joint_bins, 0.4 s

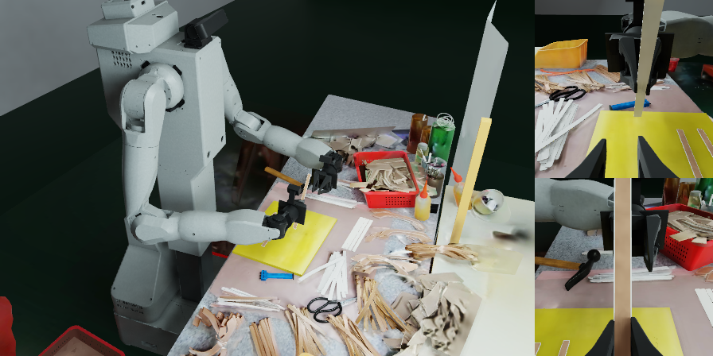R joints 1 -18 11 99 -8 -9 71, 479 -35 173, 11 98 -17, 99 -11 -1, 11. L joints 10 24 -19 -83 26 -5 81, 509 63 166, -9 -100 0, -100 9 0, 22. Camera 884 -1516 1327, -28 78 -56, 94 34 0

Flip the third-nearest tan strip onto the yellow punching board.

128 98 164 151 192 74 111 0 113 150 140 118 147 123 138 63
